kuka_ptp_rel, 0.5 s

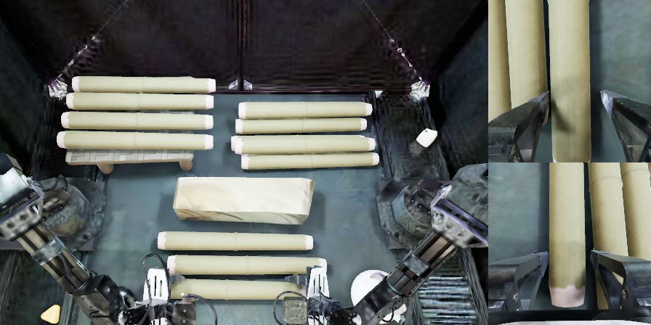R joints 48 20 29 -58 50 87, -196 -113 28, 34 56 -76, 92 -4 38, 48. L joints -50 16 29 43 51 -75, -200 151 38, 31 -44 -84, -94 2 -35, 55. Camera -303 17 959, 44 -2 -90, -1 -100 2

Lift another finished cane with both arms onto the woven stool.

R: PTP_REL {A1 0.00, A2 -0.06, A3 0.05, A4 0.08, A5 -0.20, A6 -0.14}
R: GRIP(47.2)
L: PTP_REL {A1 0.05, A2 -0.09, A3 -0.05, A4 -0.09, A5 0.10, A6 0.17}
L: GRIP(54.2)
